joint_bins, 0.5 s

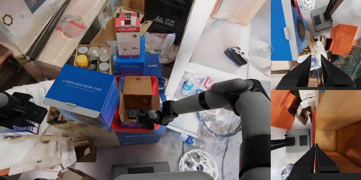R joints -65 19 -114 -83 53 7 -6, 317 19 178, 4 50 -86, 100 -8 0, 2. L joints -105 99 -100 -105 11 -25 -80, 240 364 495, -6 -19 -98, -95 32 0, 27. Camera 44 49 1023, 48 -3 -87, -5 -100 0

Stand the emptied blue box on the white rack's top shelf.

105 141 129 108 134 130 124 0 128 128 128 128 128 128 128 78
